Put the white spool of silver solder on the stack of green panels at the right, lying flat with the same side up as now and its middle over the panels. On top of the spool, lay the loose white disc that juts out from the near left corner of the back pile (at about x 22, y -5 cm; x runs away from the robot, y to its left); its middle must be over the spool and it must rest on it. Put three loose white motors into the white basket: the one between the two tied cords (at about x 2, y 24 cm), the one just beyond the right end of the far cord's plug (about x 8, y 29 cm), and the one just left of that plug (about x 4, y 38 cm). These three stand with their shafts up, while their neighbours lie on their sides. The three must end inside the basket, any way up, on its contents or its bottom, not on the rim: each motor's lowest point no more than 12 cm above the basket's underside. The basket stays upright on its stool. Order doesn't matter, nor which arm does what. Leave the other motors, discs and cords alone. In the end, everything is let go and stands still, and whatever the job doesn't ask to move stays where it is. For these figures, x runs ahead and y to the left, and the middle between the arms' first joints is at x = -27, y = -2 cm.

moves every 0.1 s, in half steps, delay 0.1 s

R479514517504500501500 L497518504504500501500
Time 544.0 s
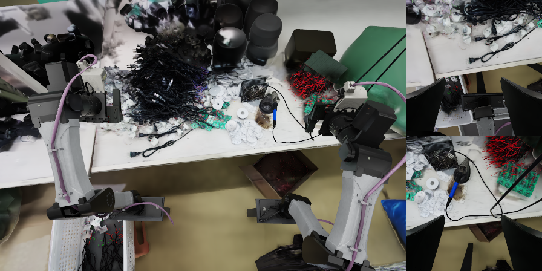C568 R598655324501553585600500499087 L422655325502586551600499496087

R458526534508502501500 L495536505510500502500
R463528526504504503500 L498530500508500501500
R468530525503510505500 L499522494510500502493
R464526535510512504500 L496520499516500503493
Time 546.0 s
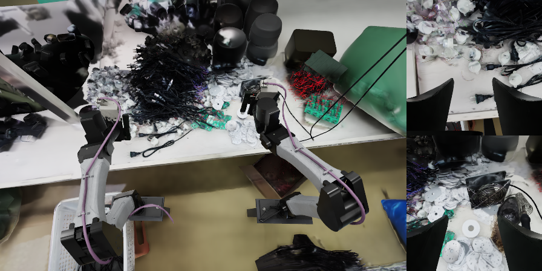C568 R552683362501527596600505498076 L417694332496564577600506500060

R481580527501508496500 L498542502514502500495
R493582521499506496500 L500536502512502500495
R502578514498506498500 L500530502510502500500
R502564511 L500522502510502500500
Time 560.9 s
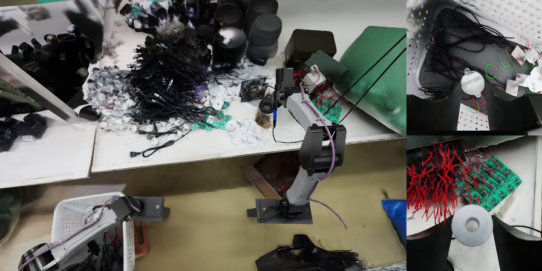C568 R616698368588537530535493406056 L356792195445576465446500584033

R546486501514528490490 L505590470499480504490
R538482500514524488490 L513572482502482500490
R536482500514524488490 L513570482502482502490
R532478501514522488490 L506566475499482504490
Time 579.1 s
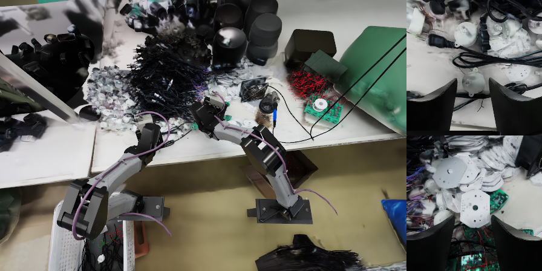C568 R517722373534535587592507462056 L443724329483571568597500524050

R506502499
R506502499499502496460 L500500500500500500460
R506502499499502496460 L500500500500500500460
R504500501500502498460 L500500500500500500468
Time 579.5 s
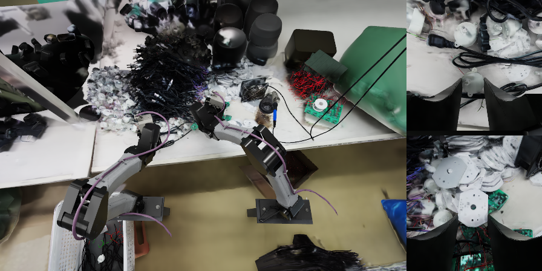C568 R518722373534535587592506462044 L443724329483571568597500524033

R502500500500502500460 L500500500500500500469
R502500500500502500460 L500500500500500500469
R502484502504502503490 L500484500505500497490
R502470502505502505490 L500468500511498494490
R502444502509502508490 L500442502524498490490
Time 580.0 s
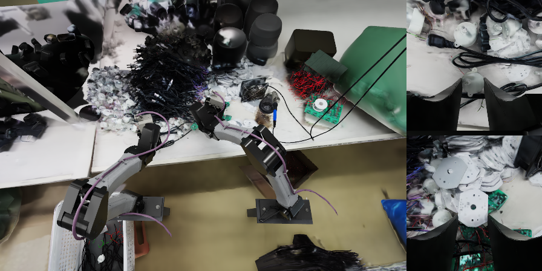C568 R518722373534535587592505462044 L443723329483571569597500524033

R501420504512502512490 L500426500531498487490
R497404508516502515490 L497434493528498488490
R490388513521502520490 L494452487522498491490
R483394516523502522490 L493486483509498495490
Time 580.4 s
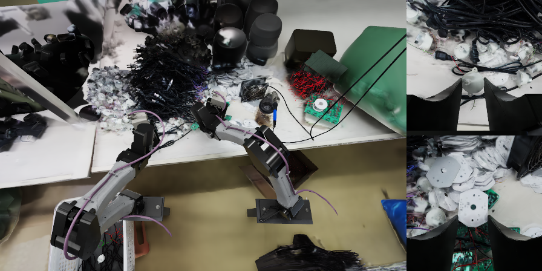C568 R520720371535536586592502462044 L444709332488558581597488523033

R485408516521502522490 L491510480
R486426514517504519490 L491524480
R486436514517504517490 L493524481494498501490
R485434516517504519490 L493524483494498501490
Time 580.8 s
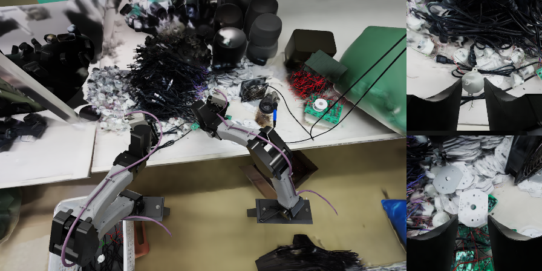C568 R520716371534536587592504462044 L444706332489554583597486522033

R483432516519504519490 L493524483
R485436516517502517490 L492518485
R488446512514502514490 L495510491
R491466509509502509490 L497502495
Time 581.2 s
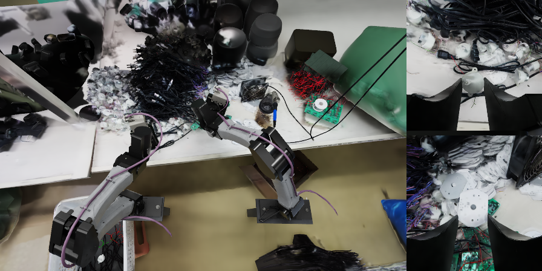C568 R519711372533533589592510462044 L443708330489556582597487522033

R493484505505502505490
R497496504
hold
hold
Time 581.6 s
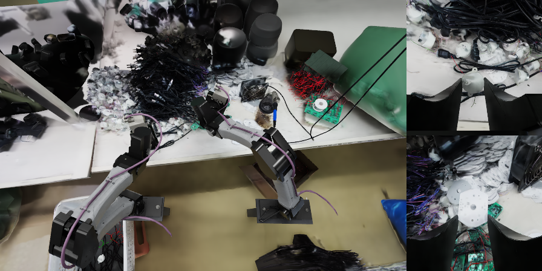C568 R518708373532532589591514462044 L443708329489556582596487523033

hold
hold
hold
R498504500
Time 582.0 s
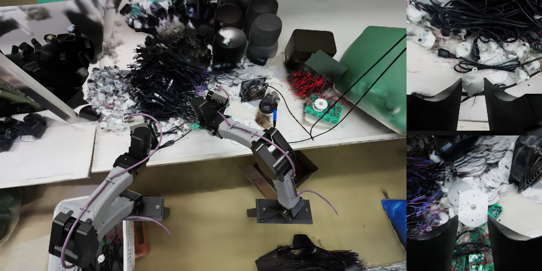C568 R518707374533531589591514462044 L443708329488556582596487523033

R500504500
R500506500
R500506498
R500506498
R513490496495500495490 L474502484498494502490
R523476494491500491490 L449502467496486501490
R523468494491500491490 L448500469498486500490
R527450498497500495490 L446496471498486500490
R531440499497500495490 L441500464494486499490
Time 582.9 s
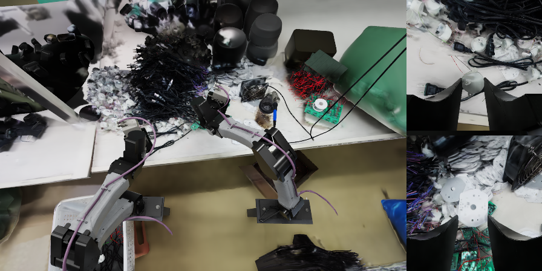C568 R521707372535534587592507461044 L436709324482558580594488530033

R535440498495500493490 L434504457492484501490
R526452500 L458500473496492499490
R531458499497498495490 L458500473496494499490
R539460496495496495490 L451504466492492499490
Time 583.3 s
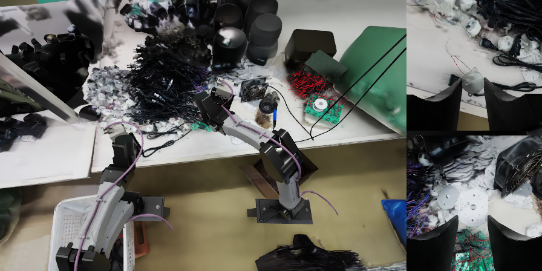C568 R525701372537534586591504459044 L425708318473560575590489542033

R548458494493496493490 L440504456492490501490
R540470492493496493490 L462502472494496499490
R542486489491496492490 L462504474494498499490
R547502485487494492490 L453504468492496499490
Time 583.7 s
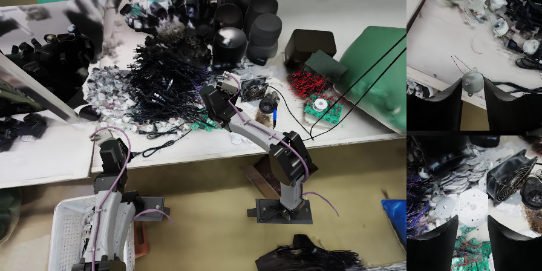C568 R530692373538533587591504459044 L414708311464562570585490552033

R557504485487494492490 L442504460490494498490
R545500487489494492490 L464502474494502499490
R542496489491494494490 L465498476496504499490
R544500489491492494490 L456496473496500499490
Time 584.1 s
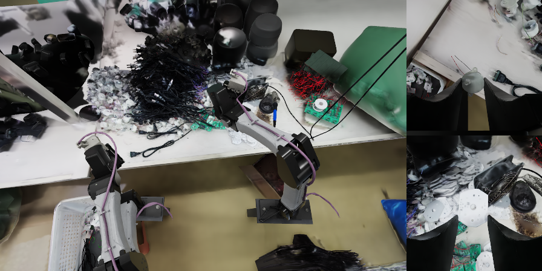C568 R537691372539534585591501458044 L404710304457565563578492562033

R555500489490494496490 L443496464494496499490
R544502489490494496490 L463494480496502499490
R542502489492496497490 L463494480496504499490
R543506487492496497490 L453490476498500500490
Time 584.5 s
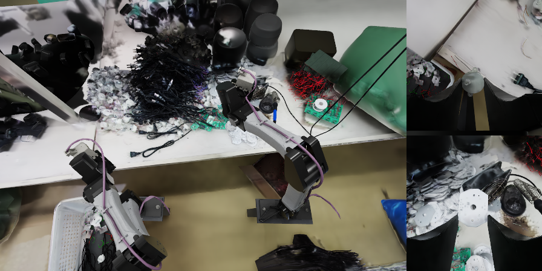C568 R544688372540535585591500458044 L395712296452568555572494569033

R553508488490498498490 L439490466496494501490
R542508489492498499490 L454484482500500502490
R542508489492498499490 L452480484501500506490
R545512485490500498490 L443480477503494509490
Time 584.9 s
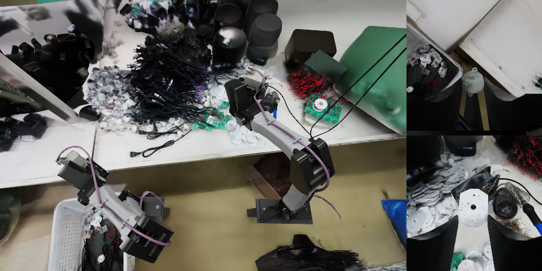C568 R551687372542535584590500456044 L388715288450574546565496576033

R555512487492502499490 L431484464501488508490
R545510487492500499490 L447482477503494507490
R543512487492502499490 L450488474503494507490
R545512487492504499490 L447492465503490509490
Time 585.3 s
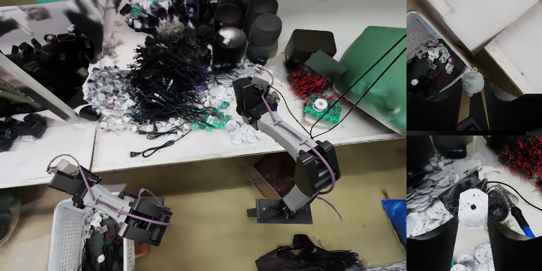C568 R559686371545536582588500452044 L381718280446575538555497583033

R555514485492508499490 L441500452501484506490
R545516483492506499490 L458500469501492504490
R543516483492508499490 L465510466502490502490
R546516481492510499490 L464516458501486504490
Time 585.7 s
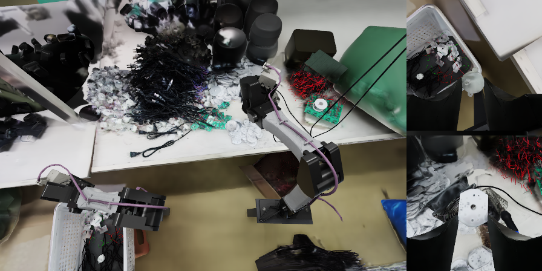C568 R565685371549536579585500448044 L373720271441575530545499589033

R555514483492514499490 L463528443500480502490
R543512485496512499490 L482528463500488498490
R543508485498514500490 L486532461502488498490
R545508483498516500490 L481534452502484500490
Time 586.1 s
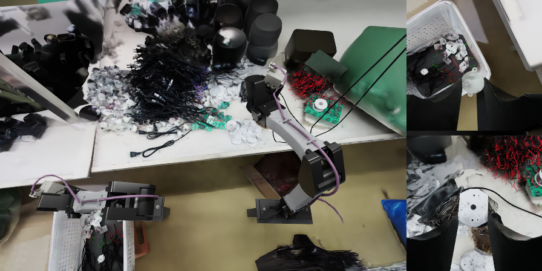C568 R571686371554537576582498443044 L368723263437575522533500595033

R557508483498520502490 L481544440502478498490
R559506483498522502490 L488550439503478496490
R557502485500522502490 L490552438503476496490
R555498489502522500490 L492552438502476498490
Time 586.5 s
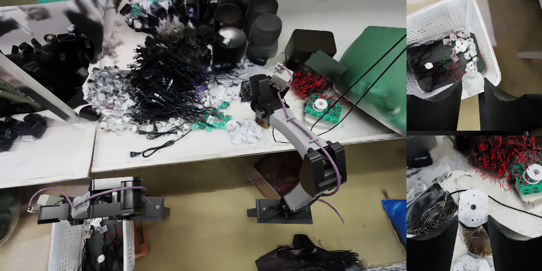C568 R579688369560539570576496436044 L365730251434575511517500599033

R537494494504516501490 L496536463502486498490
R537494494502516500490 L498538461503486496490
R541496495502518502490 L492540450502480498490
R550498494502522502490 L492550436502474498490
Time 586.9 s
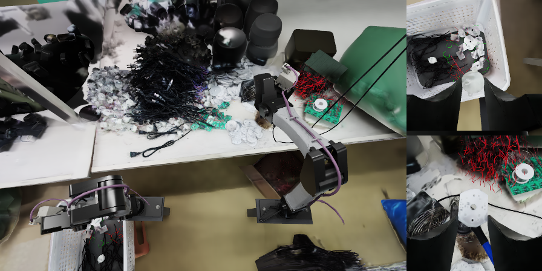C568 R585687368566538564571496429044 L364737243434575503505500600033

R537500498502516500490 L499540457503482496490
R535506498500516500490 L501542458503482496490
R539512498498518500490 L492546450502478500490
R547514497498520500490 L494558438504472499490
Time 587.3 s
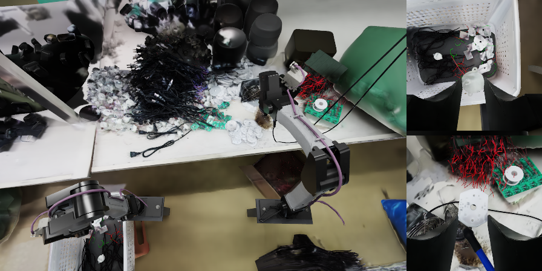C568 R591685367571538559565498424044 L363744234434575495493501600033

R537518498498516500490 L499544457505478497490
R535520498496516499490 L491542456502478498490
R537520498496518499490 L476542446499476504490
R545520499496520501490 L478558434502472502490
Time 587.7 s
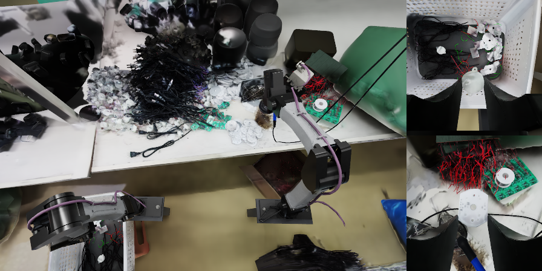C568 R596685367576538553558499419044 L364752227436576487480500598033

R536520500498518502490 L484544449502478502490
R534518501498518500490 L484546451500478502490
R536520500498518500490 L480554450499478504490
R543522499496520499490 L481568442499474504490
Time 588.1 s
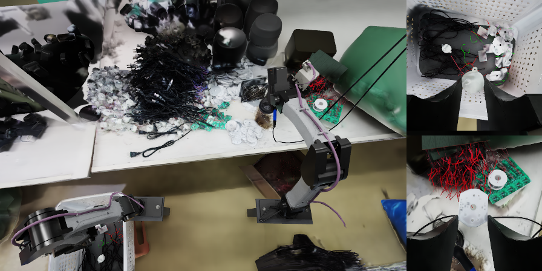C568 R602685367580538547551499414044 L362761219439576480468500595033

R537522498496516499490 L491554458502480502490
R532522501498516502490 L492556462502480502490
R532524501496518501490 L486562459499480504490
R538526502498522502490 L489578456500478502490
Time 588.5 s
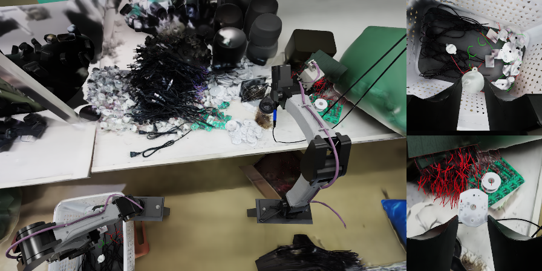C568 R607686367583539540544498410044 L362771213441576473458499591033

R532526501500518502490 L495562467500482500490
R530526503500518502490 L497564471500484502490
R530526503498518502490 L493568470499484506490
R536530504498520502490 L497586471499482504490
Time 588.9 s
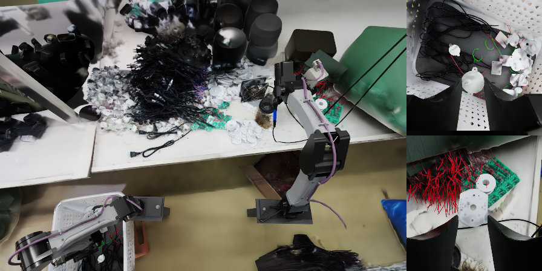C568 R611688367586540532536498407044 L361782209443576467450500587033

R530530503498516502490 L503568480502484500490
R528530503498518502490 L501568482500486502490
R526530504498518502490 L496570477497484506490
R529534507500520502490 L500588478499484504490
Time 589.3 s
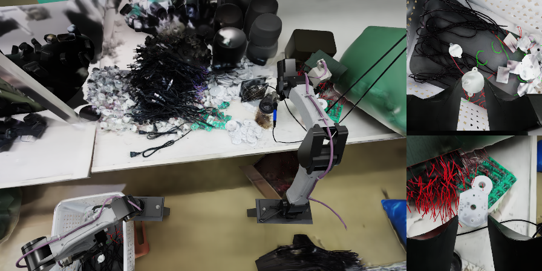C568 R615690368587542525528497404044 L361793206445575463444500583033

R526534504500518502490 L508570487502486500490
R526532504500516502490 L505566485500486502490
R524530504500516502490 L497564479497486506490
R522530504498516502490 L499568482497486504490
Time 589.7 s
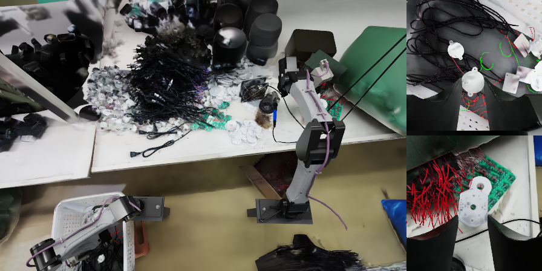C568 R618692369588543518521498402044 L361805204448575460439500579033

R520532503498514502490 L508562489500488502490
R518530503498512500490 L506546489500490502490
R516528501498510500490 L502538488500492502490
R518526499496510501490 L502534488500492502490
